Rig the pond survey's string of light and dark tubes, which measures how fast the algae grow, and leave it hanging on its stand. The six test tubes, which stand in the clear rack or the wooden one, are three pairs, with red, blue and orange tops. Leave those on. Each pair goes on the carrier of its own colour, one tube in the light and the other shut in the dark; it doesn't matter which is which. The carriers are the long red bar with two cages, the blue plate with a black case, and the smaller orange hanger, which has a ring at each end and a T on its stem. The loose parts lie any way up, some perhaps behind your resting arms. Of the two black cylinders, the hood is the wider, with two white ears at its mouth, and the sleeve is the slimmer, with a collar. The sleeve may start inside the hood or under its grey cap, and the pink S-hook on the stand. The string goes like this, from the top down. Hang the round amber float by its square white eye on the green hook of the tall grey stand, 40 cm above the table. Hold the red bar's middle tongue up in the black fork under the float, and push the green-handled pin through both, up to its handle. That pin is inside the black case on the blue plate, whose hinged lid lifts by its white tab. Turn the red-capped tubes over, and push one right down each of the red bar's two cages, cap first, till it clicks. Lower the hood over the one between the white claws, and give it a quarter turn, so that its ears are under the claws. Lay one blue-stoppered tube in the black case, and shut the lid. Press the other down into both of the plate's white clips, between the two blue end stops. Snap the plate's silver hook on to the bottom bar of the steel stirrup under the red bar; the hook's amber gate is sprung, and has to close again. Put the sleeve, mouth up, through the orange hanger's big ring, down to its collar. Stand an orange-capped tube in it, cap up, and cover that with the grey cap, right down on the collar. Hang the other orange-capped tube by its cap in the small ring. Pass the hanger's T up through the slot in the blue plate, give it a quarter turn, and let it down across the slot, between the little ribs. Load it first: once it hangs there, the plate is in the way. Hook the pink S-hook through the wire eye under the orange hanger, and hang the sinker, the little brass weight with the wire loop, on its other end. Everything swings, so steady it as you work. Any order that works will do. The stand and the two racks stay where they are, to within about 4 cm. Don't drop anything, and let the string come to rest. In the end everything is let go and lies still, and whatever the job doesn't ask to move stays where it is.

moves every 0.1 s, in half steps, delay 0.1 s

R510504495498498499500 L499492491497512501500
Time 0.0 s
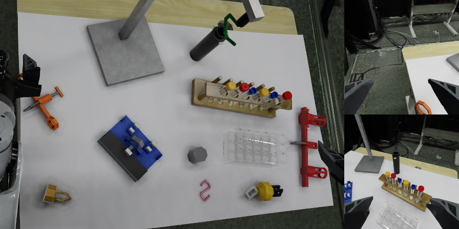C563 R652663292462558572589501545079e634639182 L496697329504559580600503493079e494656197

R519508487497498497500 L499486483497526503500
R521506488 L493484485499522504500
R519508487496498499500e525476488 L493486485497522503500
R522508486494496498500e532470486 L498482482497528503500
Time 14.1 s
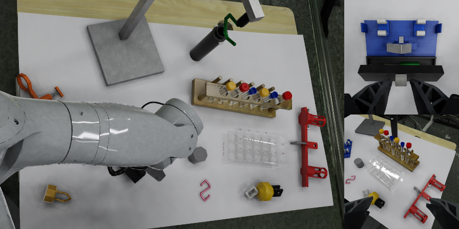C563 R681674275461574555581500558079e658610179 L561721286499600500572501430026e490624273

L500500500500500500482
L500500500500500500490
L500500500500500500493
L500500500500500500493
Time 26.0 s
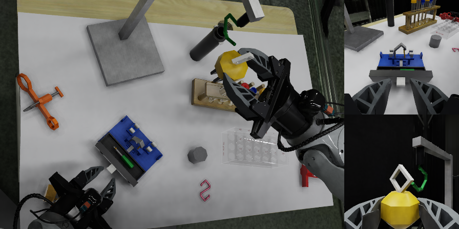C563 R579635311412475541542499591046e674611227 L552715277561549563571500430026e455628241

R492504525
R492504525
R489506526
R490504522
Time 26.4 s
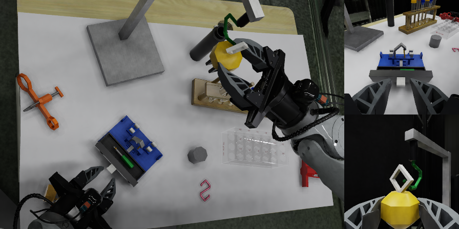C563 R577636316412475541542499591046e671617228 L552715277561549563571500430026e455628241

R493506521
R493512521
R493516521
R492518516
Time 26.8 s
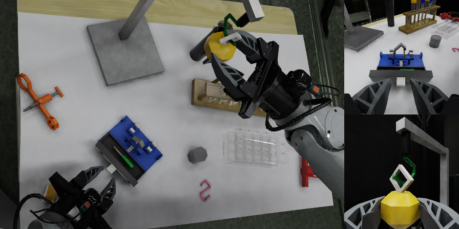C563 R576638320412475541542499591046e669623230 L552715277561549563571500430026e455628241

R494520511
R498522506
R499514502
R500504500
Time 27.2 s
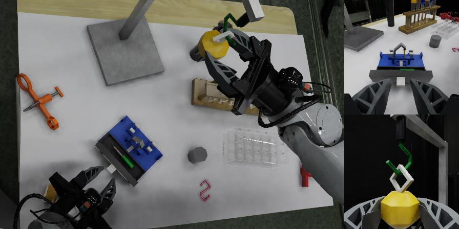C563 R575642322412475541542499591046e666626231 L552715277561549563571500430026e455628241

R500502500500500500519
R498502499500500500519
R498502499500500500516
hold
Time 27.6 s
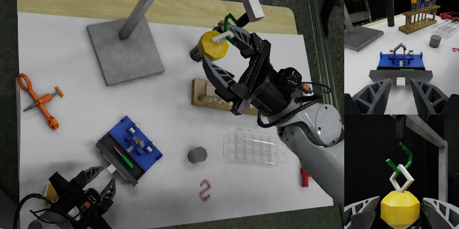C563 R575642322412475541542499591062e666627231 L552715277561549563571500430026e455628241

hold
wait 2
R510504495
R520506492
R522508491
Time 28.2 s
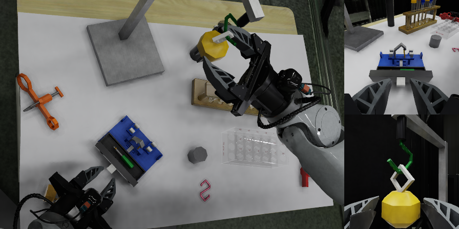C563 R576642321412474541543499590063e666626231 L552715277561549563571500430026e455628241

R520508490
R520506492
R517506493
R513506494
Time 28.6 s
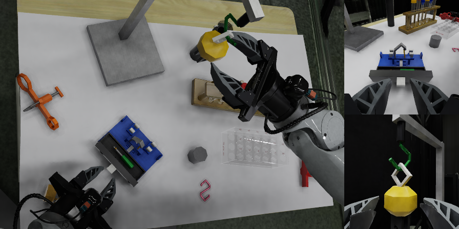C563 R579643320412474541543499590063e668624229 L552715277561549563571500430026e455628241

R513506494
R513504494
R513504494
R510504495
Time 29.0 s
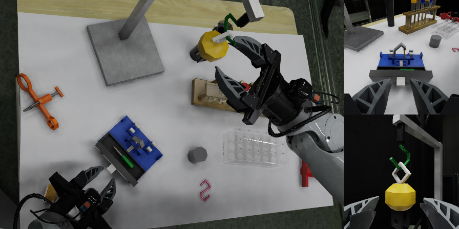C563 R581644319412474541543499590063e668623229 L552715277561549563571500430026e455628241

R510504495
R510502495
R508504496
R508504496
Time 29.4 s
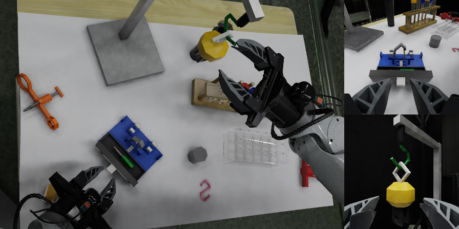C563 R583645318412474541543499590063e669622228 L552715277561549563571500430026e455628241

R508502496
R508502496e497506490
R508502496e498506489
R508504496
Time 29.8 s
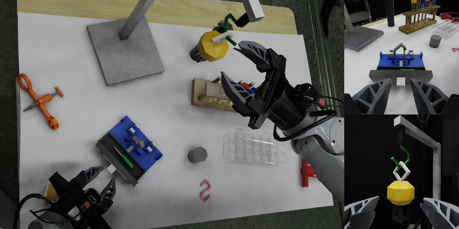C563 R585645317412475541542499591063e669622227 L552715277561549563571500430026e455628241

R508504496
R508502496
R508502496
R508502496
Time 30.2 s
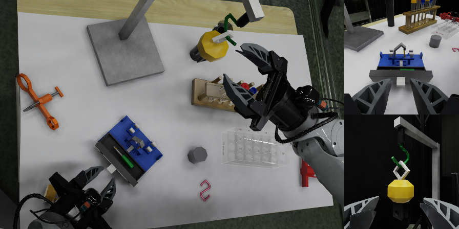C563 R586645317412474541543499590063e669622226 L552715277561549563571500430026e455628241

R505502498
hold
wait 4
R507506504496500499500e501500498
R525522513489506494500e501500490
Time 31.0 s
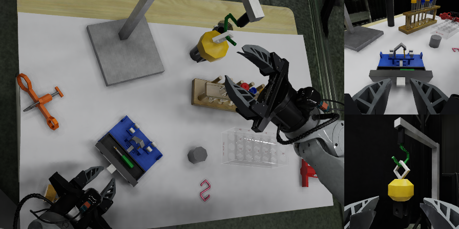C563 R587646316412475541542499591063e669622226 L552715277561549563571500430026e455628241

R551542524483512488500e501498477
R578562527474518483500e501498466
R605578525467522478500e502496456
R633586520462526476500e502492452
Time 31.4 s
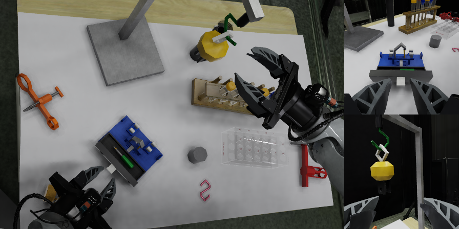C563 R599655321415490551551508586063e670621221 L552715277561549563571500430026e455628241

R654588508457530477500e501488448
R668584492457534479500e502482446
R671574476457534479500e501478448
R663562463460532480500e502476452
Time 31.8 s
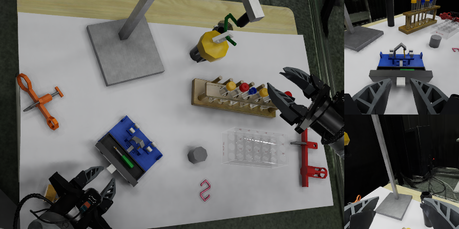C563 R629672322428522566569522568063e670618212 L552715277561549563571500430026e455628241

R645544461467528485500e501478460
R612532462474522489500e501482471
R568516475486514493500e499488483
R527508488494506498500e501496492
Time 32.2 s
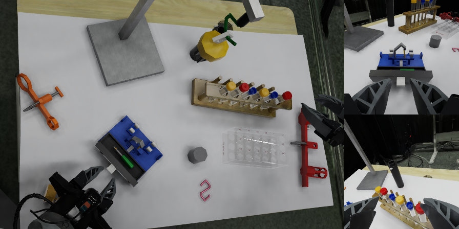C563 R654680316442542570582528551063e670614205 L552715277561549563571500430026e455628241

R506504496
hold
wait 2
R503512503494502500500e502500505
R514538515482512498500e504502518
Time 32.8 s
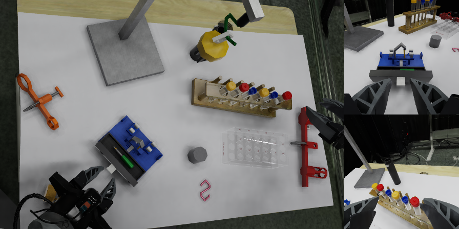C563 R657682314445545570583528547063e671614205 L552715277561549563571500430026e455628241

R531572527469522492500e507506536
R545598524456528485500e508506549
R563610509446532477500e510502558
R579604487443530470500e509498560
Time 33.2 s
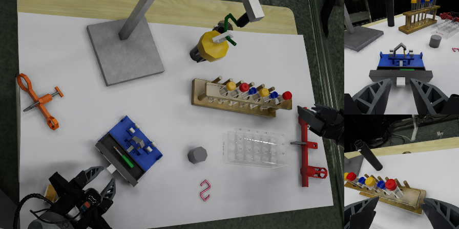C563 R664695317458562566591532528063e672615210 L552715277561549563571500430026e455628241

R591586468445524464500e510492558
R595560458450520462500e508488551
R584534459460514467500e506488538
R553512474475508479500e502492524
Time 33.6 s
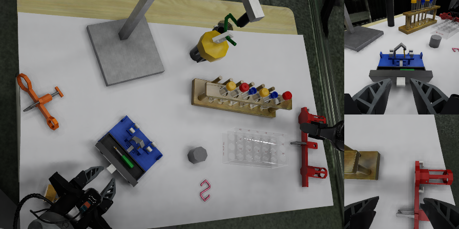C563 R684715309491593536599511497063e673613221 L552715277561549563571500430026e455628241

R523502493491504490500e501496511
R504498501
hold
hold
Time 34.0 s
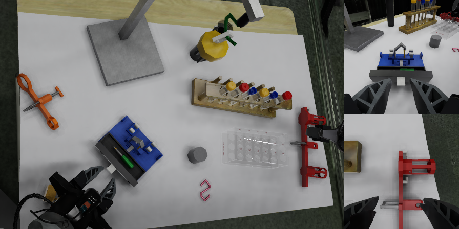C563 R688716306498596529600505494063e674612224 L552715277561549563571500430026e455628241

hold
hold
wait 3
R501504503500500500489
R501508504500500500489
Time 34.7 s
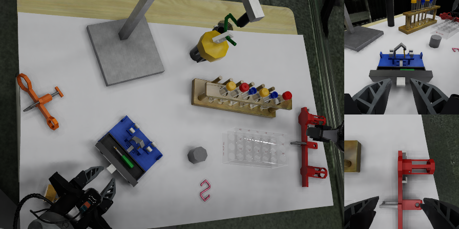C563 R688716307498596529600504494061e674613224 L552715277561549563571500430026e455628241

R499512504500500500481
R497512503501500503486
R497512503501500503484
R497512503500500500490
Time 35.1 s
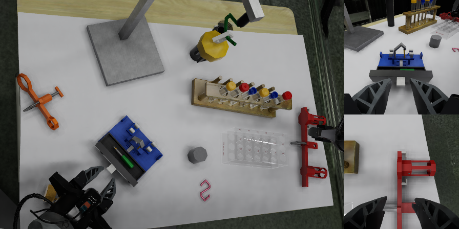C563 R689718307498595530600504494038e673614225 L552715277561549563571500430026e455628241

R496520507500500500490
R497526509500500500494e492516518
R494530511e490518522
R494528511
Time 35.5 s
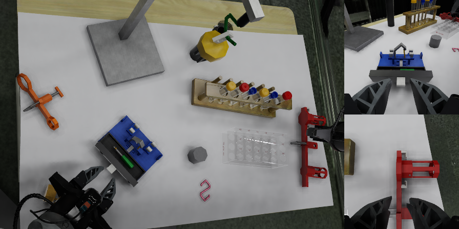C563 R689722308499595530600503494027e672617227 L552715277561549563571500430026e455628241

R496520507
R496518507
R497524509
R495522509
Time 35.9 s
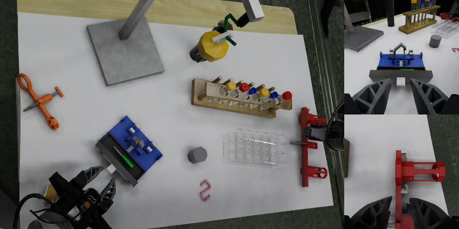C563 R688727310499595530600503494027e670620229 L552715277561549563571500430026e455628241

R494510504
R497502501
hold
hold
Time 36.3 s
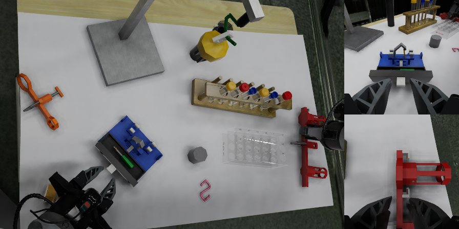C563 R688728311498595530600504494027e669622231 L552715277561549563571500430026e455628241

R498502499497500501473
R498502499497500501473
R497502501500500500487
R497502501500500500493
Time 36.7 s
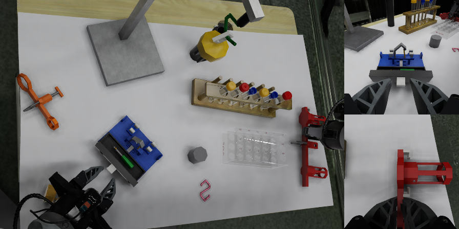C563 R688728310498596529600504494008e669622231 L552715277561549563571500430026e455628241

R497502501500500500493
R497502501500500500493
R498490499
R498478499
R500470500
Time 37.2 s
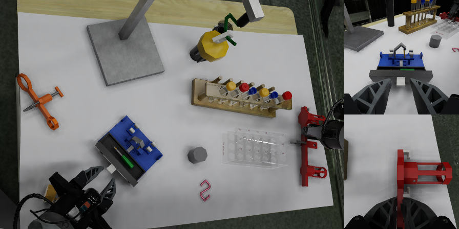C563 R687727311498596529600504494008e669621230 L552715277561549563571500430026e455628241

R502476501
R501478498
R501474498
R503470499
